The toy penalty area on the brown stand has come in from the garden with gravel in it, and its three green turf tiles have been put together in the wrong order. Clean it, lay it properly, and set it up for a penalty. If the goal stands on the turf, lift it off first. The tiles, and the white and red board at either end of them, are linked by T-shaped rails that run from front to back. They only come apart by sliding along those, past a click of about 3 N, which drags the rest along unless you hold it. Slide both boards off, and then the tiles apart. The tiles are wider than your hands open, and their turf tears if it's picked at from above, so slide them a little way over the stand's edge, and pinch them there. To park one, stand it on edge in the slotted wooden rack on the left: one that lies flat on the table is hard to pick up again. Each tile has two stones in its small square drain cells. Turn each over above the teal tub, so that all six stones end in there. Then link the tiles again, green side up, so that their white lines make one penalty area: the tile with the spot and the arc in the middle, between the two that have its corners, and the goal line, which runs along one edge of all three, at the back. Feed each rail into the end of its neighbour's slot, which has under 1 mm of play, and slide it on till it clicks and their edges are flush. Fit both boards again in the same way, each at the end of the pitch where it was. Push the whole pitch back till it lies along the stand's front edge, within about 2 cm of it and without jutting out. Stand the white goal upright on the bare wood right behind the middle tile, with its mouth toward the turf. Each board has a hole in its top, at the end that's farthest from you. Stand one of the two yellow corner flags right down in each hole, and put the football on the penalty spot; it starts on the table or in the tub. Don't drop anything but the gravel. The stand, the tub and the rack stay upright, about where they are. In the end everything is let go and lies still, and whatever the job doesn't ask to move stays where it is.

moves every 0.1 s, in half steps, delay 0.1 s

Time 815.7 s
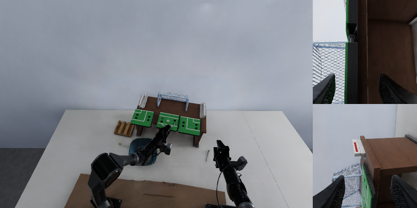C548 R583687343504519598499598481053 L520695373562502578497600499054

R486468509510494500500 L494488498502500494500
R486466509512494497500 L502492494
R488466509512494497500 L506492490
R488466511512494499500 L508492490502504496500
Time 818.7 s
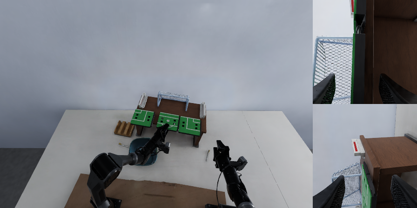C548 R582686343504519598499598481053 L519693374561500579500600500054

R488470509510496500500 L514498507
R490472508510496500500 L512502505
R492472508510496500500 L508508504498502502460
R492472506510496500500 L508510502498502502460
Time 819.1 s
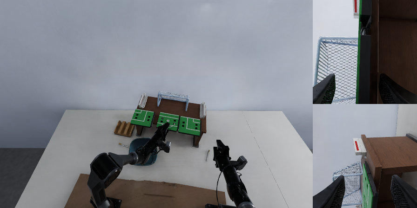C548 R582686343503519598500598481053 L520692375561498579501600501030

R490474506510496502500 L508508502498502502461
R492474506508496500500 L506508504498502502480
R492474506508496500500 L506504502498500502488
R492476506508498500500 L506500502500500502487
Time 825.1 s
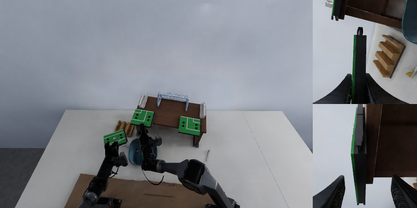C548 R479696374480503598502600497053 L445701349509524597515595474014

R490482498 L500498504
R492482498 L500498504
R492484496 L500498504
R492484496 L500498504
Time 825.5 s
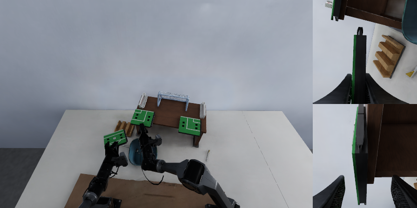C548 R479695374480503598502600497053 L445701349509524597515595474014

R492484496 L500498504
R492484496 L498496504
R492484496 L498496504
R494486498 L498498504
R496490500 L500498504
R498494500 L500498504
L500498504
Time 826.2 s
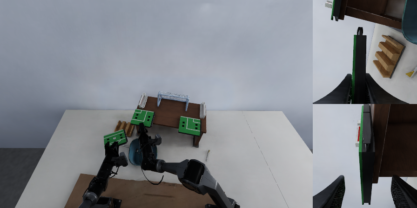C548 R478694374480501598501600499053 L445701349509524596515595474014

L498498506
L498498504
R497498512 L498496504
R493498526 L500496504
R490498537 L500496504
R490504545 L500498504
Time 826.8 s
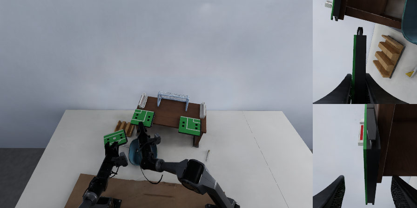C548 R477692376480499598499600501053 L445701349509525596515595474014

R496508532 L498498506
R497508518 L498498506
R498508508 L498496504
R498508504 L498496504
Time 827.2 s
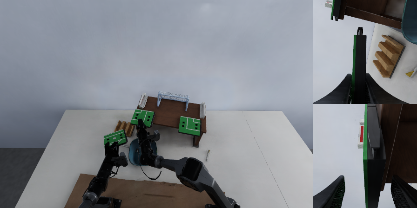C548 R476692380480500598499600500053 L445701349509525596515595474014

R500508504498498496460 L498496504
R500508504498498496460 L500496504
R500508504498498496461 L500498504
R502508504498498498480 L500498504
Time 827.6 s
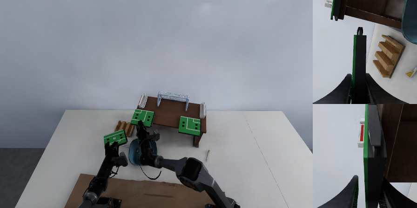C548 R476693380479500598500600500014 L445701349509525596515595474014

R504504504498500498487 L498498506
R504502504498500498487 L500498504
R504502504498500498487 L500496504
R504502504 L500496504
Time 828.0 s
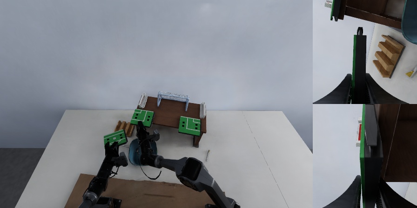C548 R476693380479500598501600500014 L445701349509525596515595474014

R504502504 L498496504
R532502496 L498496504
R562504491 L498496504
R583504486 L546482506514522509490
R591504486 L592468508529544519490
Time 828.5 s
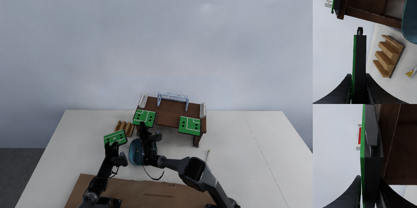C548 R484693378478501597501600499014 L448701350513522597513596476014

R593504484 L628456496539560518490
R593504484 L641452481543568516490
R593504484 L638458459538568506490
R593502482 L634462446534568500490
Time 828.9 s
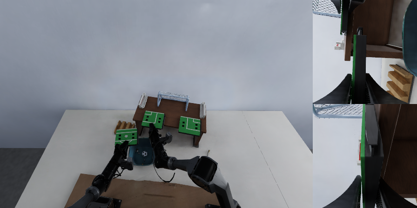C548 R496693376478501598501600499014 L466697349542509590500600490014

R593504482 L594472463522548499490
R593502482 L558480489514528497490
R564502489 L527488513506510498490
R536502494 L515488525506504500490
